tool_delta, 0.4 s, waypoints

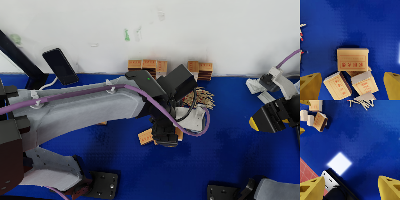R 251 471 176, -50 86 5, 80 45 40, 61. L 35 546 189, 30 95 0, -18 5 -98, 73. Camera 619, -6 89 46, 100 7 0

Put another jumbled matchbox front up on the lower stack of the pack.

R500500500499500500501 L498501544496494500499
